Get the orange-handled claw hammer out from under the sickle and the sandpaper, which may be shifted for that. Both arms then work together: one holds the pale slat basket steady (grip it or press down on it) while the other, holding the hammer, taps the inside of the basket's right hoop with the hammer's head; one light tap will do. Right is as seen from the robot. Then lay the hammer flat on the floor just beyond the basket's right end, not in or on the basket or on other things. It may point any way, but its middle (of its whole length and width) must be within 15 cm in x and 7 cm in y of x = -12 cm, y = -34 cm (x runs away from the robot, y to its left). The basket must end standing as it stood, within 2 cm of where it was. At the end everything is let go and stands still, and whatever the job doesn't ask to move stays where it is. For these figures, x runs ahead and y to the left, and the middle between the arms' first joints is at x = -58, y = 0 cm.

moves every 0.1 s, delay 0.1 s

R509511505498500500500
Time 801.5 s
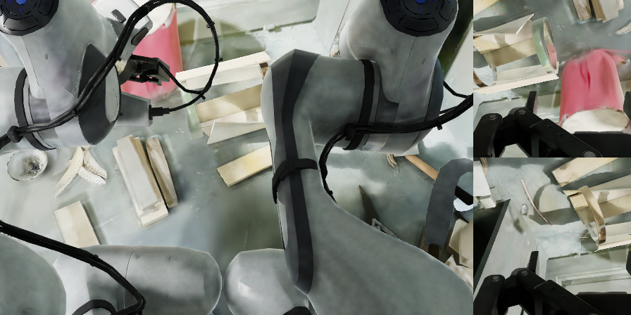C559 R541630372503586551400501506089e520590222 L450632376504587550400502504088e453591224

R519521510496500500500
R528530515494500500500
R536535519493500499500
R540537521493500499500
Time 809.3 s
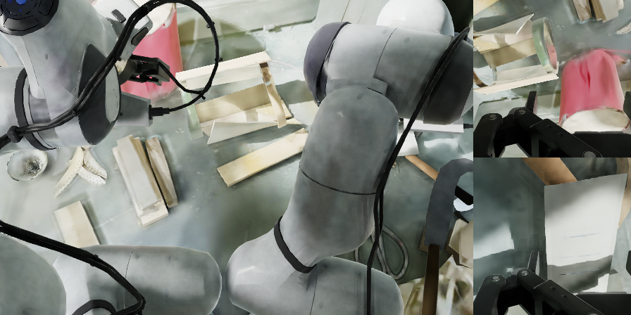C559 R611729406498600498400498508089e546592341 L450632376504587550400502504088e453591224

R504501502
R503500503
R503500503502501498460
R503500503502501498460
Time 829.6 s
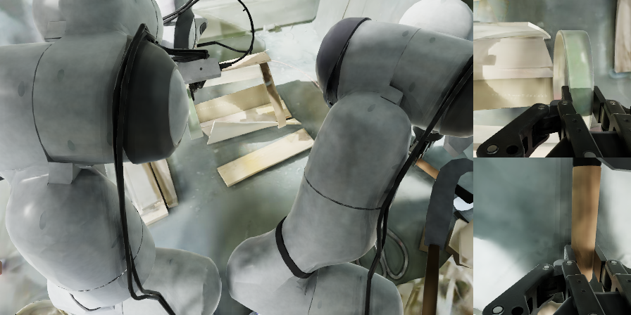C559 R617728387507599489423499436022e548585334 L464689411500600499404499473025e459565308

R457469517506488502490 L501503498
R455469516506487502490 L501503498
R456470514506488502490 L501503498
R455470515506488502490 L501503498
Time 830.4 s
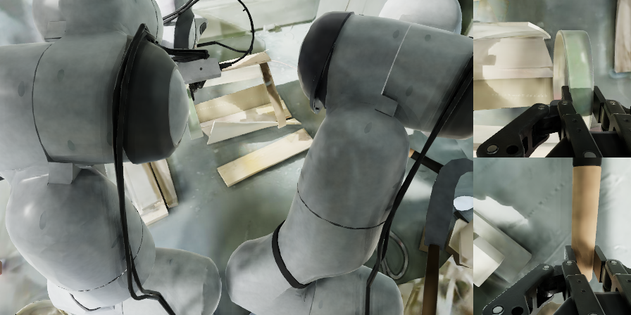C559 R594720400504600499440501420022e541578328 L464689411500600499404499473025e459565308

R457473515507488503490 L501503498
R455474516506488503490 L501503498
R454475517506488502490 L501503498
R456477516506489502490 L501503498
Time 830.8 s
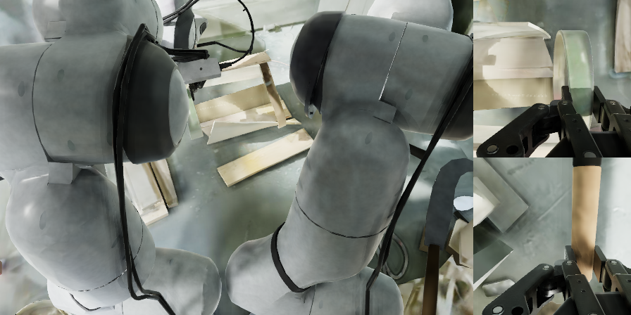C559 R583716406500600504450503413022e539576326 L464689411500600499404499473025e459565308

R455479516506490502490 L501503498
R454481516506490502490 L501503498
R456482515506491502490 L501503498
R455482516506490502490 L501503498
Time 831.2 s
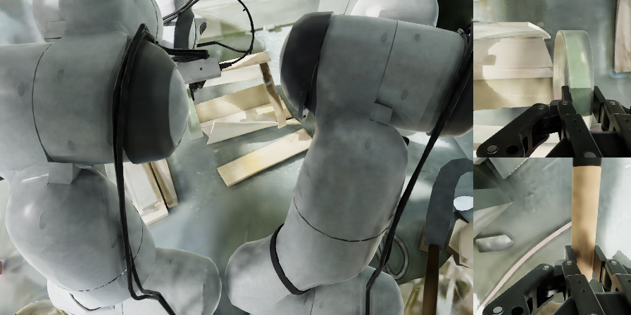C559 R570715412497600508459506409022e536575325 L464689411500600499404499473025e459565308

R454482516506490502490 L501503498
R457482516506491502490 L501503498
R456482517506490502490 L501503498
R455482518506490502490 L501503498
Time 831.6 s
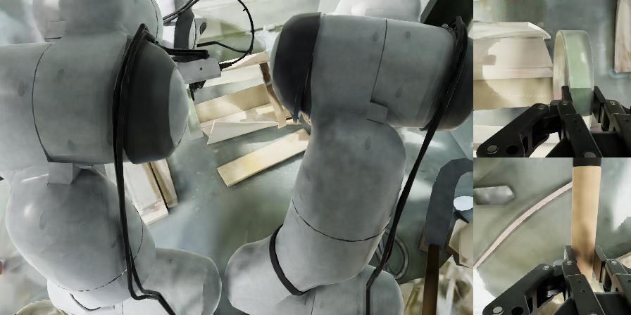C559 R558714418494599512468509406022e534575326 L464689411500600499404499473025e459565308

R459482516505491502490 L501503498
R458483518504490501490 L501503498
R460483519503489501490 L501503498
R468484518503491500490 L501503498
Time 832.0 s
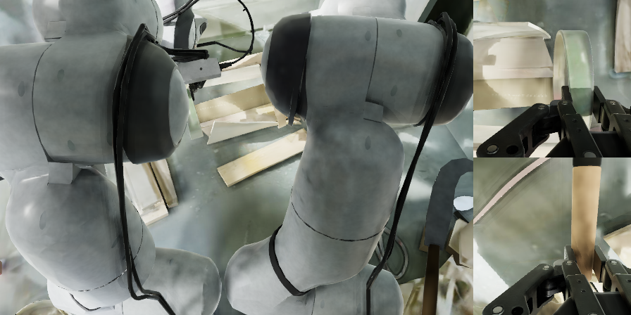C559 R546713423491599514478512403022e532575327 L464689411500600499404499473025e459565308

R471486518502492500490 L501503498
R475489516501492500490 L501503498
R478491516500492500490 L501503498
R481492515500493500490 L501503498
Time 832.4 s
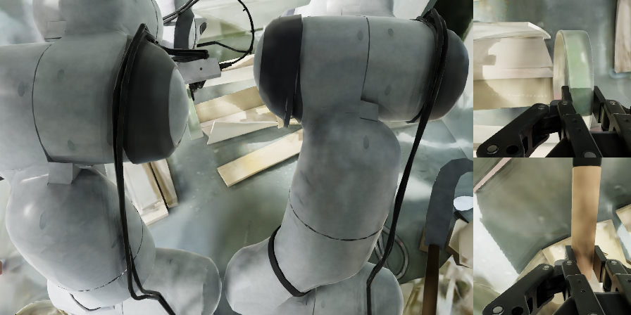C559 R538711426489598515485514402022e530575327 L464689411500600499404499473025e459565308

R485494515499495500490 L501503498
R490495515499497500490 L501503498
R492495514 L501503498
R494495514 L501503498
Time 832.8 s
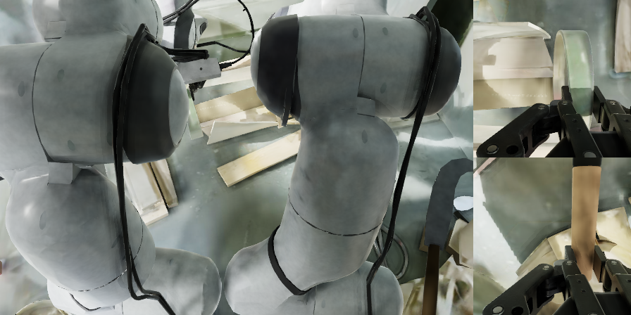C559 R534711430488598515489514402022e529577329 L464689411500600499404499473025e459565308

R494495514 L501503498
R493495514 L501503498
R494494511 L501503498
R495493508 L501503498
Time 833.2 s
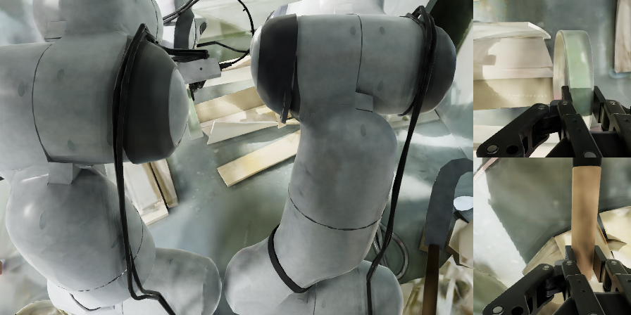C559 R533712433487598515490514402022e529578331 L464689411500600499404499473025e459565308

R496493506 L501503498
R496492504 L501503498
R497492504 L501503498
R499494502 L501503498
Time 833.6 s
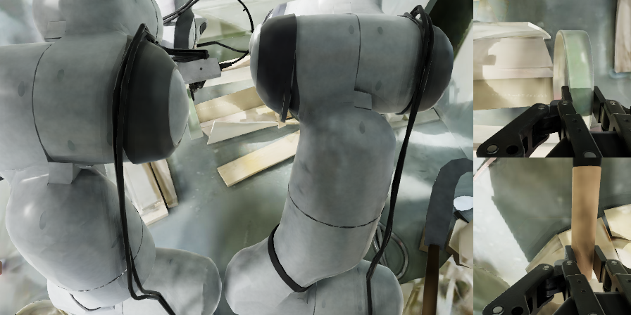C559 R532712434487598515490514401023e529579332 L464689411500600499404499473025e459565308

R499494502 L501503498
R500495501 L501503498
R500495501 L501503498
R497494509 L501503498
R495492518 L501503498
R493492525 L501503498
R492492530 L501503498
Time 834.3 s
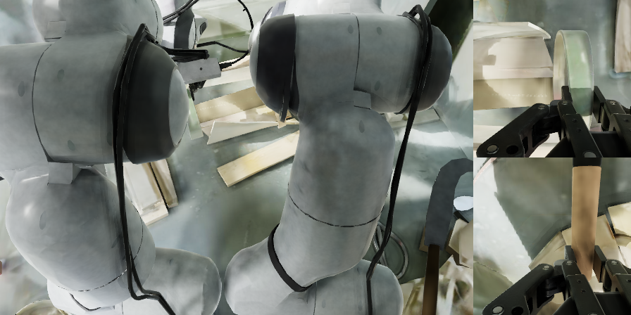C559 R531711436486598515491514401023e529579332 L464689411500600499404499472025e459565308

R495494523 L501503498
R499496515499501497490 L501503498
R503497504500502497490 L501503497
R505496497500502497490 L501503496
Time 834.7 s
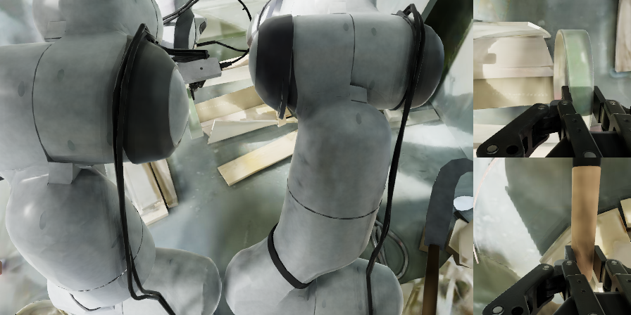C559 R529711440485598514492513401023e529581335 L464689412500600500404500471025e459565308

R506496492500502497490 L501503496
R507497489500502497490 L501503496
R507497486500502497490 L501503496
R507496486501502497490 L501503496
R507494485501502497490 L501503496
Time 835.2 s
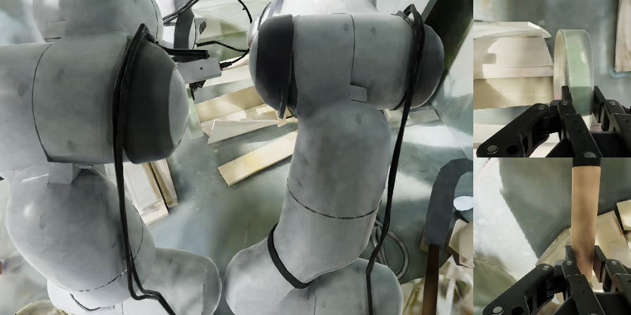C559 R530712439486598513492512401023e529581335 L464689412500600500404500471025e459565308

R507492485501502497490 L501503496
R507490484501502498490 L501503496
R507488487501501498490 L501503496
R506486489 L501503496
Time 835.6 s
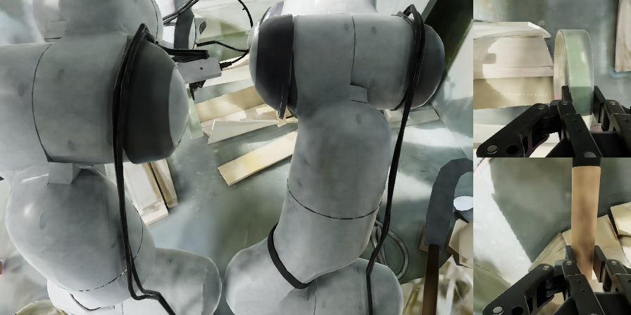C559 R530714437486598513491512401023e529581335 L464689412500600500404500471025e459565308

R505486491502501498490 L501503496
R505486492 L501503496
R505487492 L501503496
R504488492 L501503496
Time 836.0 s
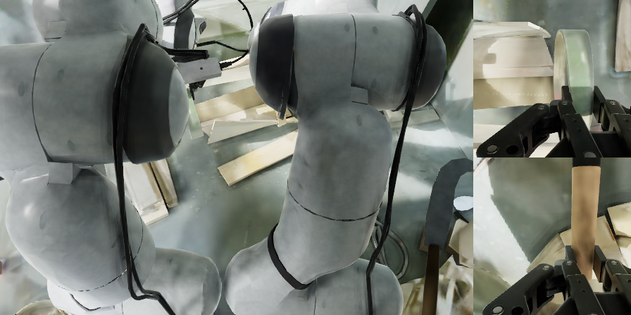C559 R531714436486598513491512401023e529580334 L464689412500600500404500471025e459565308

R504488493 L501503496
R504489493 L501503496
R504490494 L501503496
R504492495 L501503496
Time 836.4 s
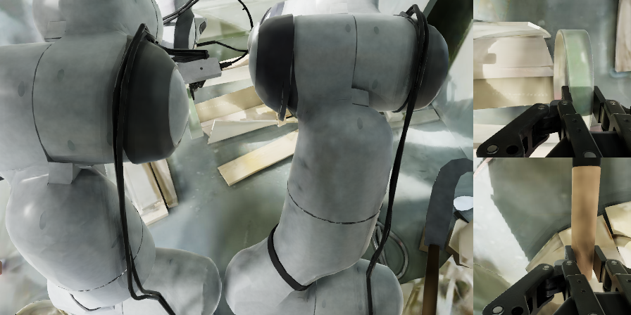C559 R531712435487598514491513401023e529580333 L464689412500600500404500471025e459565308

R504493496 L501503496
R504493496 L501503496
R504493496 L501503496
R516493488500505498490 L501503496500501500535
R529494481500509498490 L501503496500501500535
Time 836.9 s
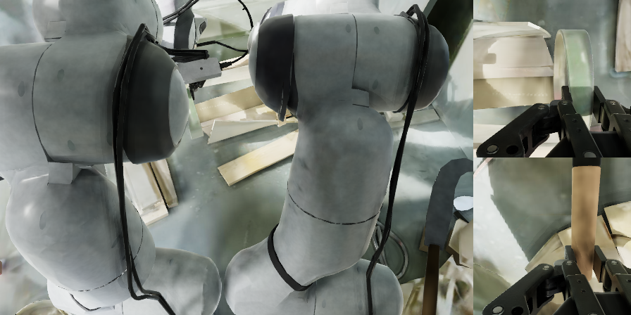C559 R531712435487598514491513401023e529579333 L464689412500600500404500471025e459565308

R533494478499511498490 L501503496500501500535
R537495473499512498490 L500502497501501500527
R536495470498512497490 L500500500501501500512
R532495472498511497490 L499498501
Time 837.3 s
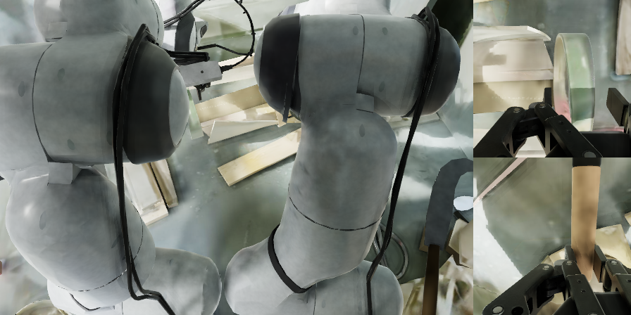C559 R541713430490599514482512402023e530578330 L464690411500600499404499472060e460565308

R530496468498510497490 L499490501
R530496466497508496490 L499483501
R531497463496507495490 L499477501
R533497461496506495490 L499471501
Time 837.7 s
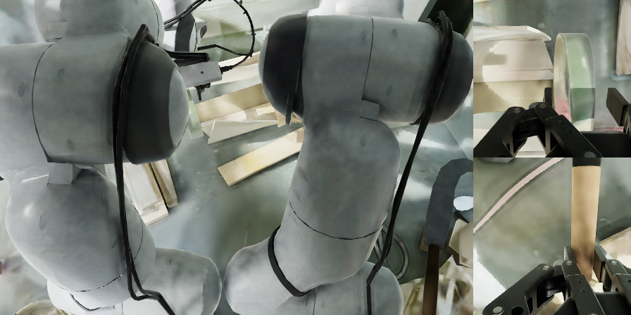C559 R549713422492599512475510404023e531576327 L464690411500600500404500472059e460565308

R533497460495506495490 L499467500
R533497460495506495490 L499466499
R533497459495506495490 L499467498
R532496459495506495490 L499468496
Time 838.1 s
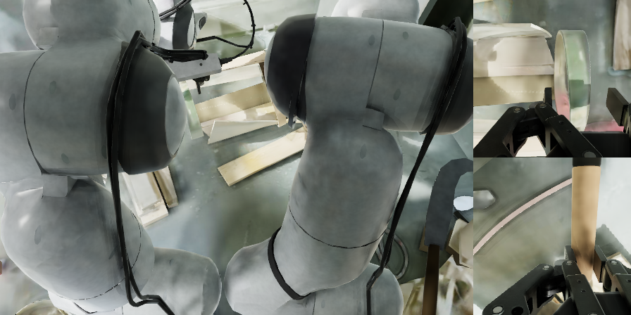C559 R560715410497600507469506405023e532573323 L464684411500600501404500472059e459564304

R531496459495505495490 L499469495
R531497459495506495490 L499468493
R532499460495506495490 L498467492
R527499466495506496490 L498470492
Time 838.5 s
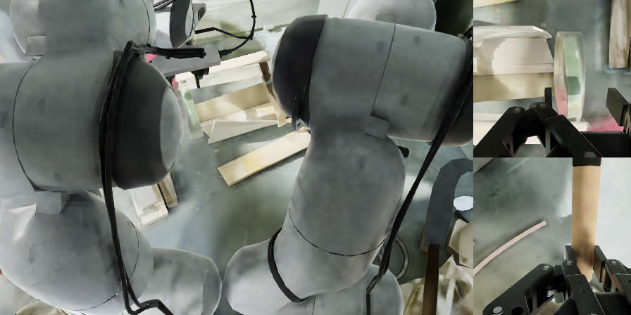C559 R568716400501600502466502406023e534572320 L464678410500600500404500472059e459564301

R520508474497504497490 L498468489
R513515483499502498490 L498468487
R508514490 L498472488
R506518495 L497474489
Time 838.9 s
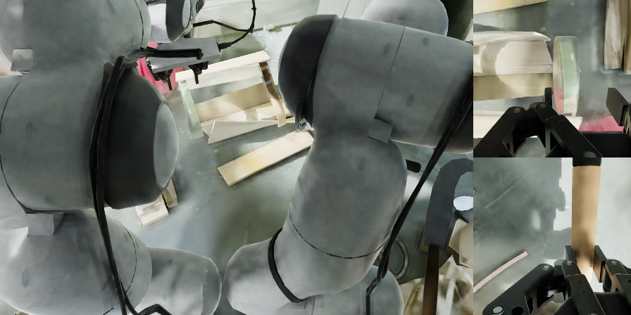C559 R574719391502600498461499408023e535571319 L464672408500600500404500472059e458563296

R505520499 L497477489
R505520502 L497479490
R504520503 L497481490
R503518504 L497483491
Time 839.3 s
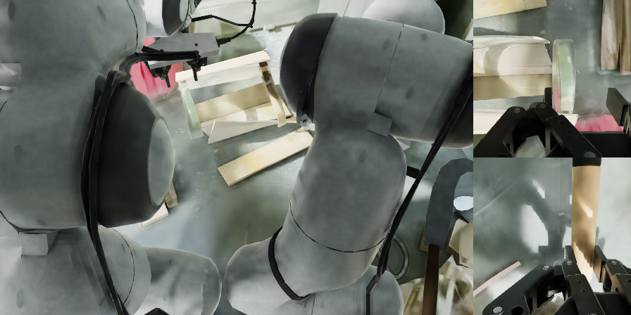C559 R575723388504600498461500408023e536573321 L464666406501600500404501472059e458562292

R503515505 L497484491
R503513506 L497487493
R503513506 L497489494
R503512507 L497491495
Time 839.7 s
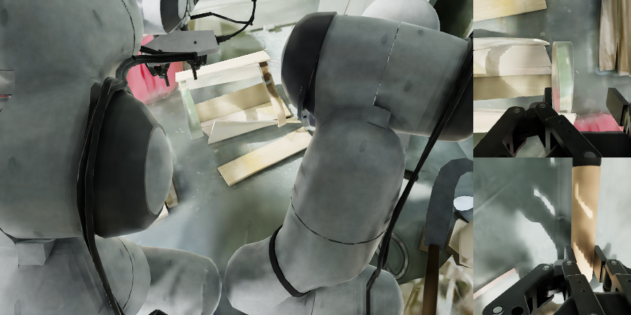C559 R575727388504600498461500408023e536574324 L464664405501600500404501472059e458562290

R503510507 L497491495
R503507507 L497491495
R503505508500500500528 L497492496
R503504508500500500528 L497493497
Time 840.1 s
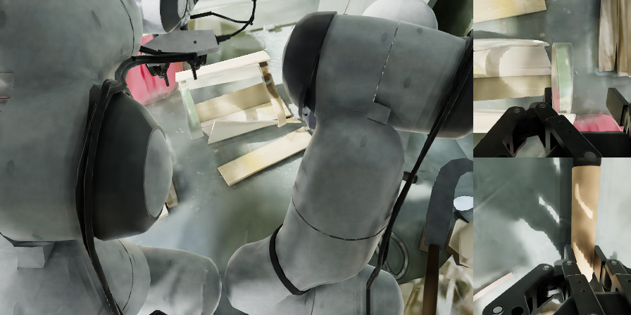C559 R575729387504600498461500408023e537575325 L464664404501600500404501472059e458562290

R503504508500500500528 L497494497
R502504507500500500519 L497494497
R501506504500500501507 L497494497
R501507502 L497494498
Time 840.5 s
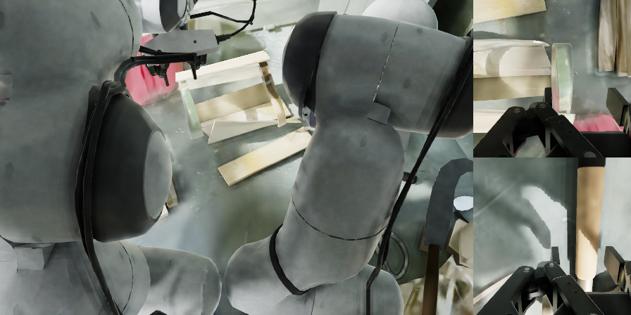C559 R576728389505600499461501408051e537575325 L464663404501600500404501472059e458562289

R500507502 L497496499
R500507502 L497498500
R500507502 L497499500
R500507502 L497500501
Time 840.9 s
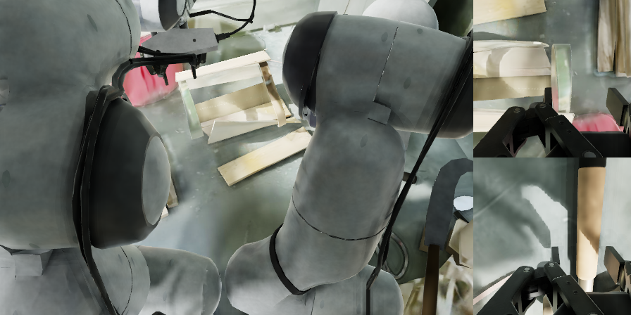C559 R576728389505600499461501408051e537576326 L464662403501600500404501472059e457562288

R500507502 L497500501
R501507502 L497500501
R501506501 L497500501
R501504501 L497500501
L497500501
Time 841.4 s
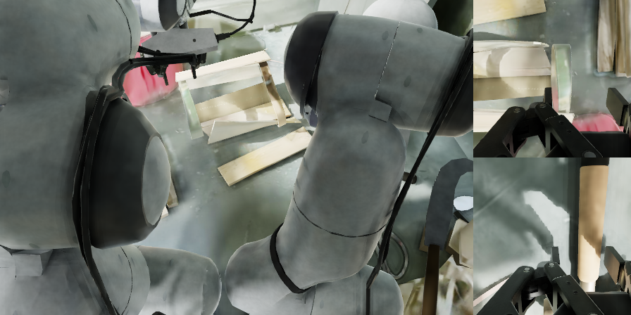C559 R576730389504600498461500408051e538576327 L464662403501600500404501472059e457562288

L497500501
L498500501
hold
R500479500
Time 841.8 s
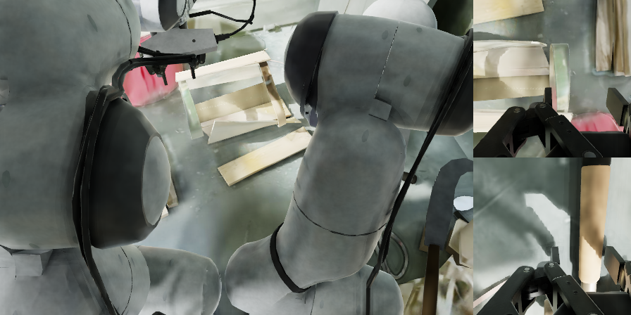C559 R576730389504600498461500408051e538576327 L464662403500600500404500472059e457562288

R500459500
R495440501
R491425498
R486418496
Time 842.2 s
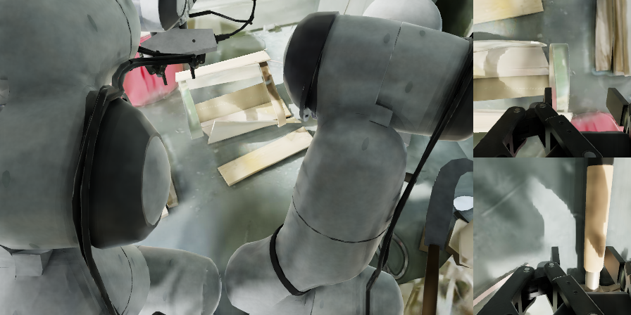C559 R576725392503600499461501408051e537575324 L464662403500600500404500473059e457562288

R482417494
R485440492498501497500
R491463490498502497500
R496484488497502497500
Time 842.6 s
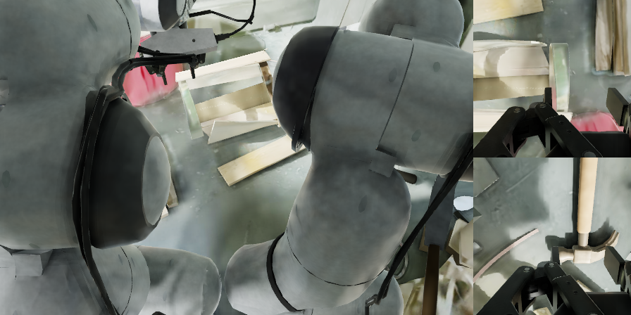C559 R572702395502600501463501407051e533567309 L464662403500600500404500473059e457562288

R500496486497502497500
R501499486497502497500
R501498487497502497500
R501497488497502497500
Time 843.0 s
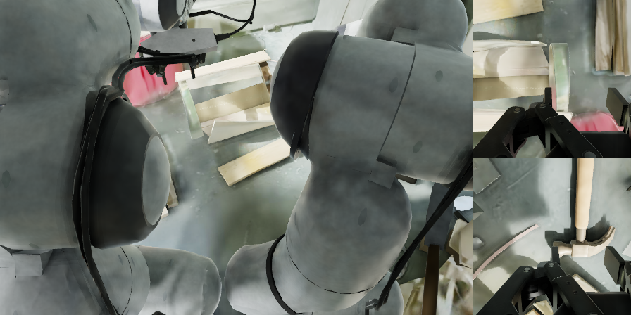C559 R571701394501600501463501407051e532566306 L464662403500600500404500473059e457562288

R501497489497502497500
R501497489497502497500
R501497489497502497500
R501497489497502497500
R501497489497502497500
R500497491498502497500
R499496493
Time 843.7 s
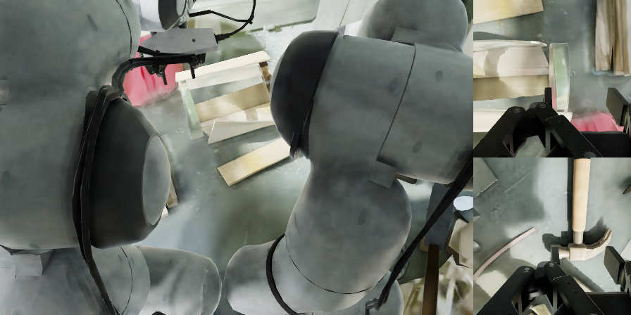C559 R572701393503600499462500407051e532566306 L464662403500600500404500473059e457562288

R498496495
R498495495
R499495496
R499495496
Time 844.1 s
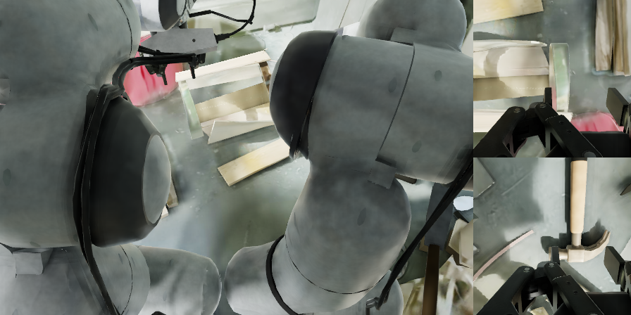C559 R572701392504600498461499408051e532566306 L464662404500600500404500473059e457562288

R499495496
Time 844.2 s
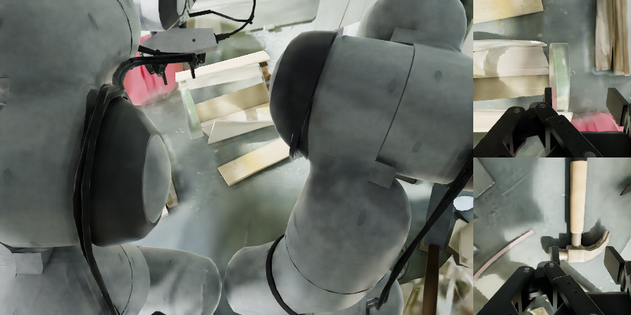C559 R572701392504600498461499408051e532566306 L464662404500600500404500473059e457562288

done
